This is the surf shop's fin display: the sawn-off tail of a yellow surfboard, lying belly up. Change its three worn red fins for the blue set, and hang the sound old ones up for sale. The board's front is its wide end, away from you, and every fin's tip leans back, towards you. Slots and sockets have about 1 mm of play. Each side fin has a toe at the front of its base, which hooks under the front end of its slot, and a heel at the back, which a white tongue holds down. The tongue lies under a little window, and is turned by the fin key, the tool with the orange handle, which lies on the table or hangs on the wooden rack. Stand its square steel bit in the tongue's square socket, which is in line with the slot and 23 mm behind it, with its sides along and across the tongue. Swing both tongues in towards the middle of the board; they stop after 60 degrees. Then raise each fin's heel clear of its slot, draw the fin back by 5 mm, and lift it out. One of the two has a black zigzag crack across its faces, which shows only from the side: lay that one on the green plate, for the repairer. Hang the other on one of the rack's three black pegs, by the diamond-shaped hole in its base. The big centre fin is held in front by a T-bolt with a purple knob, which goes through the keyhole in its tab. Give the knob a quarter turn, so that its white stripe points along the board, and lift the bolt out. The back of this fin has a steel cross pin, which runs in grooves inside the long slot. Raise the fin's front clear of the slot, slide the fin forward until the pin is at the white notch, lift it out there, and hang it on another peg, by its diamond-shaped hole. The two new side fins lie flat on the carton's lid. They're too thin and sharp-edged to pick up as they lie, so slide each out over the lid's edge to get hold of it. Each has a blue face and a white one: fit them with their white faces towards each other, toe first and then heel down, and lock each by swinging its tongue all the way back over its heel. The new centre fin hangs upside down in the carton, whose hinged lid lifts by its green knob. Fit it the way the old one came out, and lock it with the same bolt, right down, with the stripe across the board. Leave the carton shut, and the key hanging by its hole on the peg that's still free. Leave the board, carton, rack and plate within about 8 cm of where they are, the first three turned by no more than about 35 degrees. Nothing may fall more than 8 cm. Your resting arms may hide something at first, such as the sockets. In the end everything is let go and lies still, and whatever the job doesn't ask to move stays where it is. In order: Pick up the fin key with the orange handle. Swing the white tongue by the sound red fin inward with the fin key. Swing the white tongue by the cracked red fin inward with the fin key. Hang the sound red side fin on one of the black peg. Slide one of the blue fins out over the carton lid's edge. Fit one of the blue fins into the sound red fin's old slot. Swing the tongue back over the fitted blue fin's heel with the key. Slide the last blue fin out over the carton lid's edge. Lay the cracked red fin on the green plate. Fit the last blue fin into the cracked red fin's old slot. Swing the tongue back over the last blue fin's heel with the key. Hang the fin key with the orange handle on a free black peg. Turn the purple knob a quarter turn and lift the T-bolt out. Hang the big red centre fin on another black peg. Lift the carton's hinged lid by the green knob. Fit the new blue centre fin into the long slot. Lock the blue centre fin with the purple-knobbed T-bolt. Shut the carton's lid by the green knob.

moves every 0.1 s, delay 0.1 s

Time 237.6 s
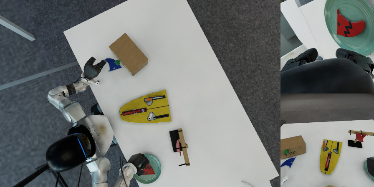C588 R507736156551551431505578562034e467673134 L447739305559553560560421511028e390719256

R497503499 L494509498504512517500
R497503499 L495509499504512517494
R497503499 L496510500504512517494
R497503499 L498511500504512517494
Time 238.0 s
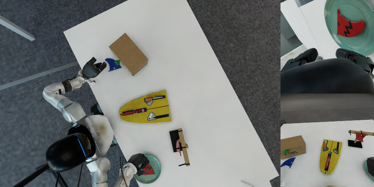C588 R507736156551551431505578562034e467673134 L446742303557562554576435496026e388712260

R497503499 L498511501504512518500
R497503499 L499512502503511518495
R497503499 L500512503503511518500
R497503499 L502512504503511518500
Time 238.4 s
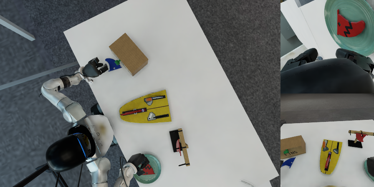C588 R507736156551551431505578562034e467673134 L447745302551571548585452479021e389707264

R498503499 L504511505504511518500
R498502499 L505512506504511518500
R498502499 L506512507504511518500
R498502499 L507512508503510518500
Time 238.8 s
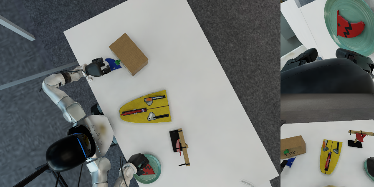C588 R507737156551552431504578562035e467673134 L449749303543579544589472463020e393703269

R499501499 L507511508503509516500
L504509507502506513500
L502507507502504510500
L502504508502503508500
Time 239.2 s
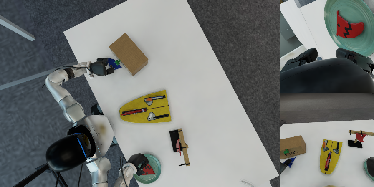C588 R506737155550552431504578562035e467673134 L453752304535584542586489451020e397702273

L504503509502502507500
L504503509502502507500
L504503508502502507500
L503502508501501506500
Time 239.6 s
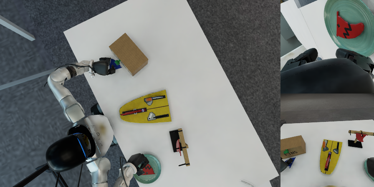C588 R506737155550552431504579562035e467673134 L455754304530586541584496446020e400702274

L500500507501500504500
L499499507
L499497507
L500497507
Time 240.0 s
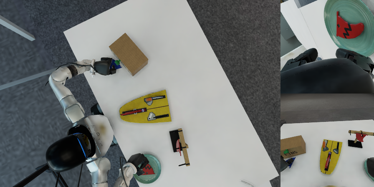C588 R506737155550552431504579562035e467673134 L455755305527587540583500444020e401702275

L500496507
L500496507
L500496507
L500496507
L500496507
L501496506
L501497504
L501498502
